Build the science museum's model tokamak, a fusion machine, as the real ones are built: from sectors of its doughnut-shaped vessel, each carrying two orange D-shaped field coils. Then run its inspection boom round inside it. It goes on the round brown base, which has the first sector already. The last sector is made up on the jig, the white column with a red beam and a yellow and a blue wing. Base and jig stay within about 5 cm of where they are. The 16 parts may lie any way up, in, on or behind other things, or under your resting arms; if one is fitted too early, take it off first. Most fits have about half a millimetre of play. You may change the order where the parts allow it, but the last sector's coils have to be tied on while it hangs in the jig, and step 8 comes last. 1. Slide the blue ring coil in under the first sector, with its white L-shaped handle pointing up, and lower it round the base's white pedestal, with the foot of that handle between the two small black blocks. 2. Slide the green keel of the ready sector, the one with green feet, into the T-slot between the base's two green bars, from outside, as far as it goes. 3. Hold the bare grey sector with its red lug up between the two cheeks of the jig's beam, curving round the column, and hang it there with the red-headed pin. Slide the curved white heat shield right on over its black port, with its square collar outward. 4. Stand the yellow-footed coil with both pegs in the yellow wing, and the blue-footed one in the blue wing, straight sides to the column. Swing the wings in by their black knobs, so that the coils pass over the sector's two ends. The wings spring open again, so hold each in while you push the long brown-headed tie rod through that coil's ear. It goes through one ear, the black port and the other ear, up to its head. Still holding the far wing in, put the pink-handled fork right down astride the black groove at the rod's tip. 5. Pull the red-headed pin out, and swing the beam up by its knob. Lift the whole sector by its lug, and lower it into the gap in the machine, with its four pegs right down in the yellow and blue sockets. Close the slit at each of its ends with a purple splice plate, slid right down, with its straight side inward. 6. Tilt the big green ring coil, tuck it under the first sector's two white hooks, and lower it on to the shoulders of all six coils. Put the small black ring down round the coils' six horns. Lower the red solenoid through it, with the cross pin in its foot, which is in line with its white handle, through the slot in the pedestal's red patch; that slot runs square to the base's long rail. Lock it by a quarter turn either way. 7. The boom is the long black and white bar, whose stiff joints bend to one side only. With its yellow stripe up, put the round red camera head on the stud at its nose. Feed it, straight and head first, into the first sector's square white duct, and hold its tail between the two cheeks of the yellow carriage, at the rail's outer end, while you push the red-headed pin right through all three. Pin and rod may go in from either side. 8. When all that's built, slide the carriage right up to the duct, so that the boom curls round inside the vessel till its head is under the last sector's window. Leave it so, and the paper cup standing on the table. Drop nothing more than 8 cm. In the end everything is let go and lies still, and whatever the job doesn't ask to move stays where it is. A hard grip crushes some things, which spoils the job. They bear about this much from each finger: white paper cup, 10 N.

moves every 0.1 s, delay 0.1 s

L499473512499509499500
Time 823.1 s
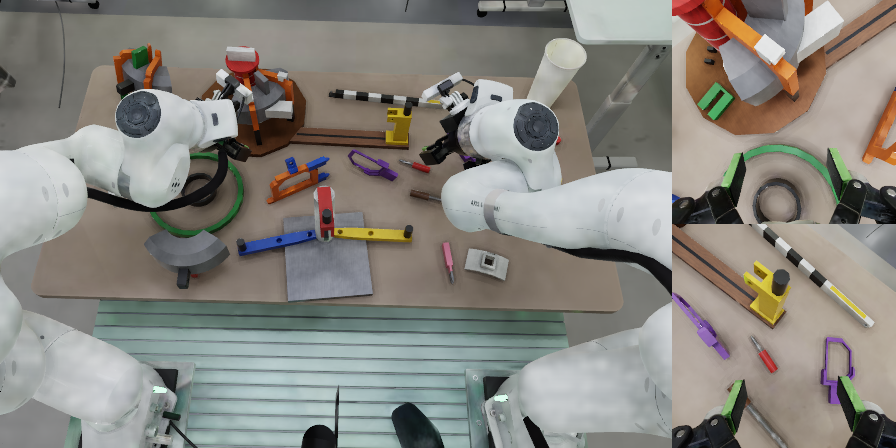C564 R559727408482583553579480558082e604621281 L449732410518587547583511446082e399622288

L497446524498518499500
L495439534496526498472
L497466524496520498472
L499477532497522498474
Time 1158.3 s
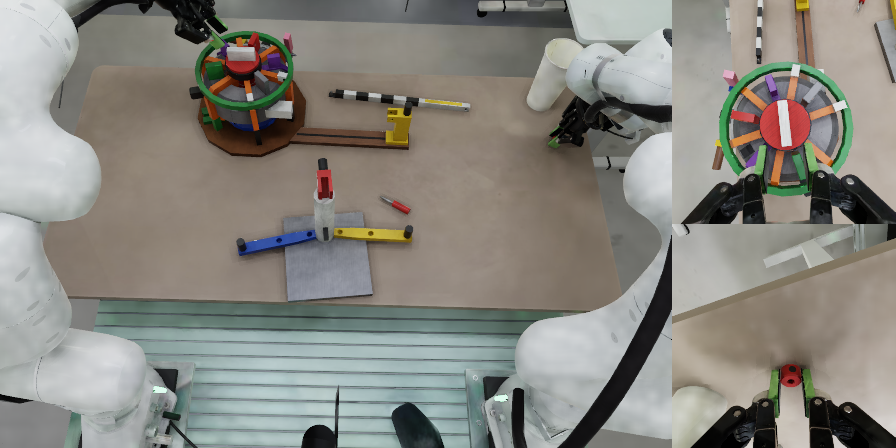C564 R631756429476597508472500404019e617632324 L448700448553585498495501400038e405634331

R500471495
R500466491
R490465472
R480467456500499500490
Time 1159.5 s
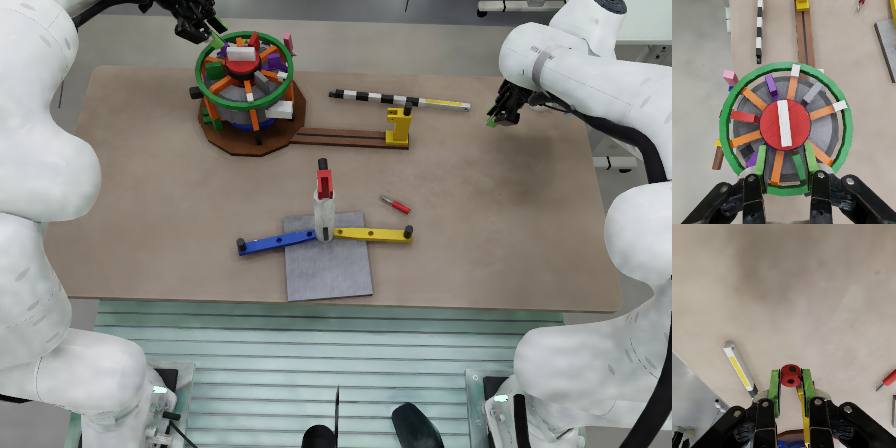C564 R584731426475597506478501402019e604625309 L448700449553585498495501400038e405634331

R438494534500498500490
R438494534
R437494533499498500490
R438494533
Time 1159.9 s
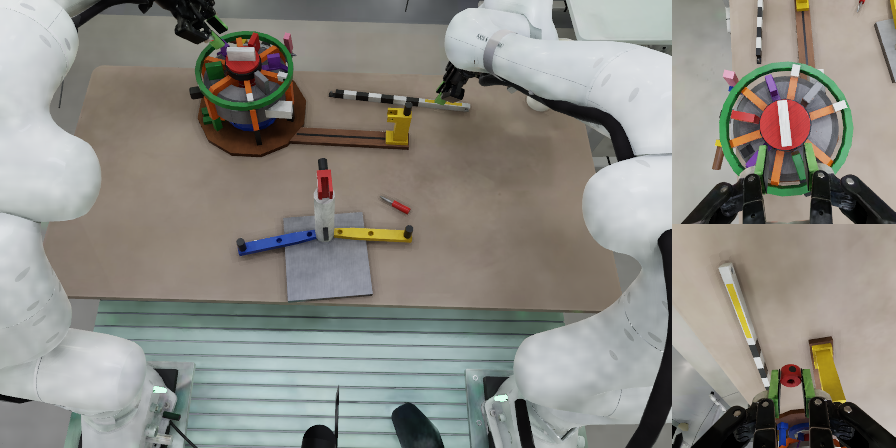C564 R558729439475597506481501402019e601631323 L448700449553585498495501400038e405634331

R437497532500498500490
R436499532e474531537
R435505529500498500490e470537537
R435509529
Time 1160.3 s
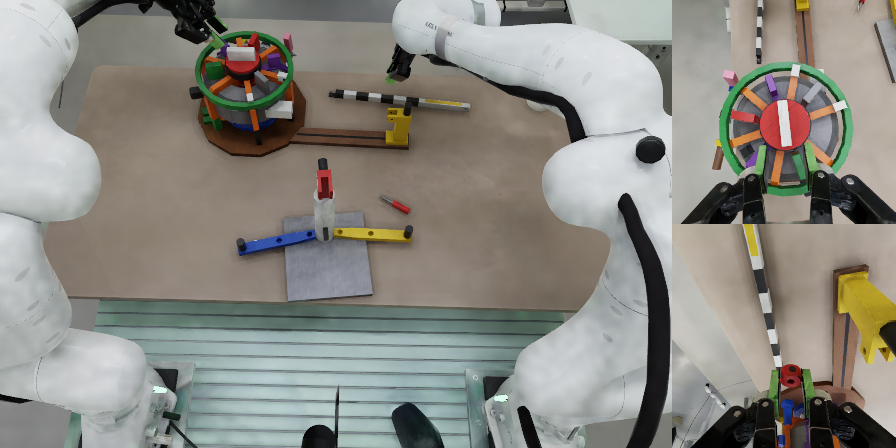C564 R531728451474596506484501401019e593642337 L448700449553585498495501400038e405634331

R441523526499498499490
R447534522
R460541515500499499490
R473540510
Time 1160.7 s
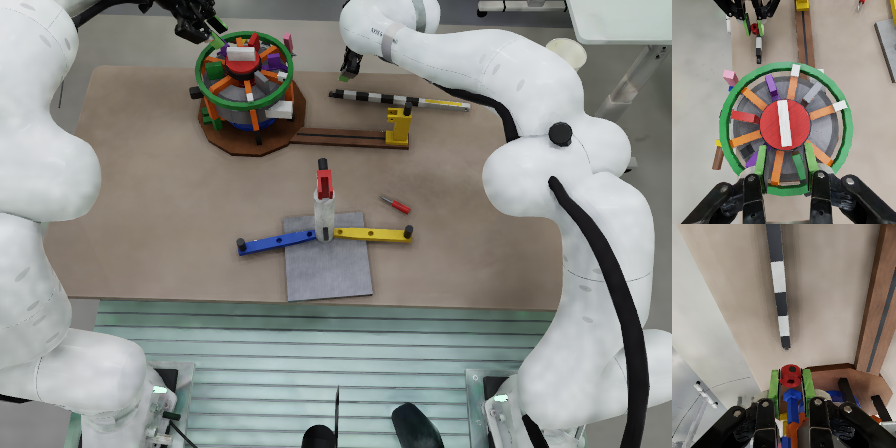C564 R507739459474597504486501401019e581660350 L448700449553585498495501400038e405634331

R488528505
R493519503
R496507501
R498502501
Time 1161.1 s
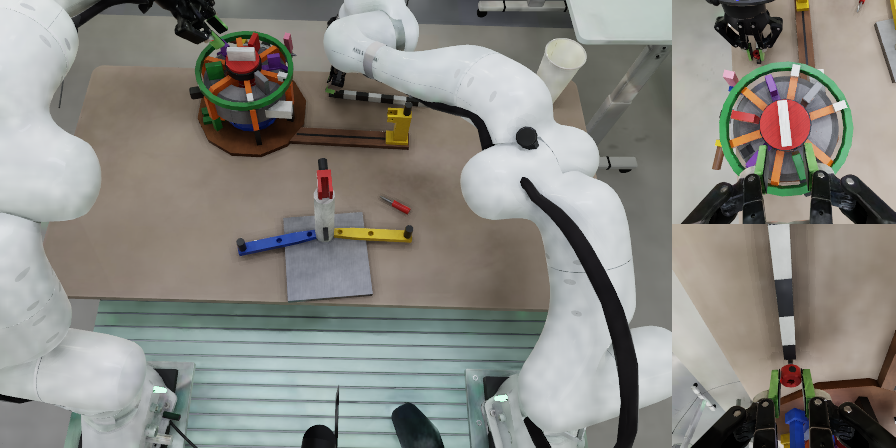C564 R501750461474597504487501401019e577669354 L448700449553585498495501400038e405634331

hold
hold
hold
hold
hold
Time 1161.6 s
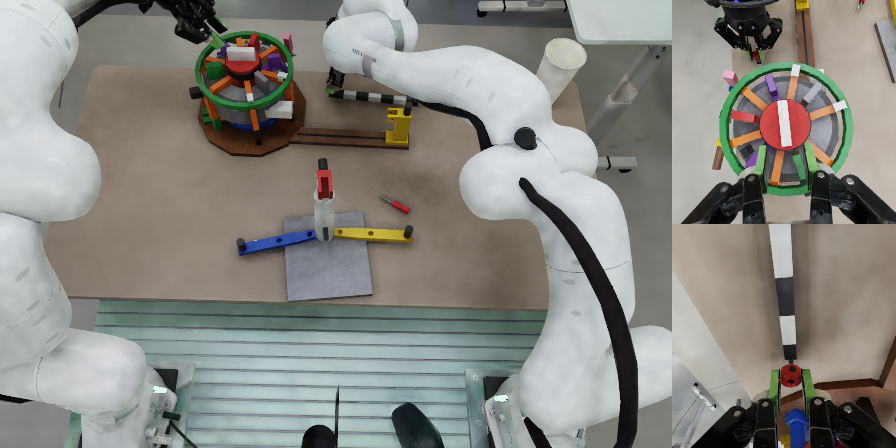C564 R501750461475597505486501401019e577670354 L448700449553585498495501400038e405634331

hold
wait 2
R500503500
R500506499500500499490
R500507499
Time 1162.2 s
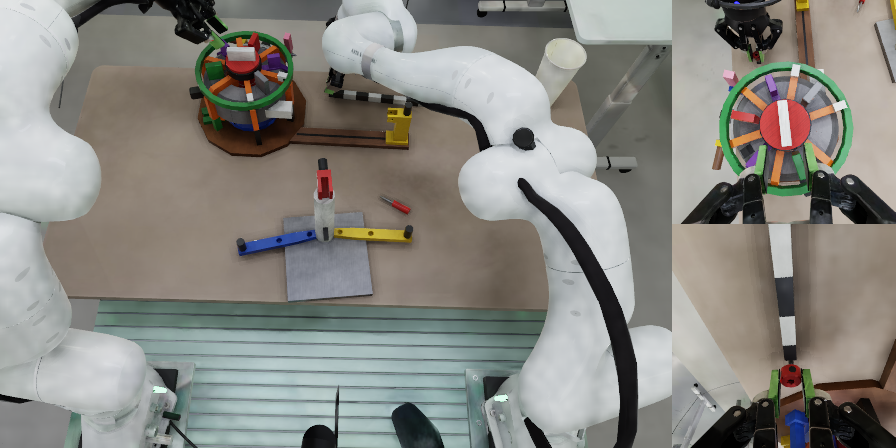C564 R501751461475597504487501401019e576670354 L448700449553585498495501400038e405634331

R499505500
R499505500
R500507500
R501507500
